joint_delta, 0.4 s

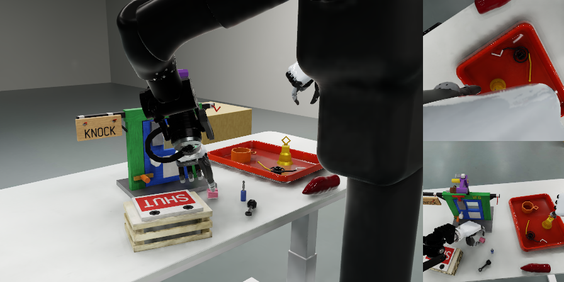R joints 87 -73 -20 108 -125 0 18, 348 -262 214, 0 0 -100, 49 87 0, 35, tips -29 103 192, -36 166 215, -42 112 160, -63 117 152, -84 123 145. L joints -60 19 21 -71 80 19 6, 375 69 34, -26 -43 -86, 86 -50 -1, 36, tips 22 116 189, 23 188 198, 32 129 148, 54 134 141, 75 138 136. Camera -334 658 391, 74 -62 -25, -64 -77 0

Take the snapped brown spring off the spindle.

R500500500500500500500504t500500500i500499500 L405688471314414405470506t500501500i500500500
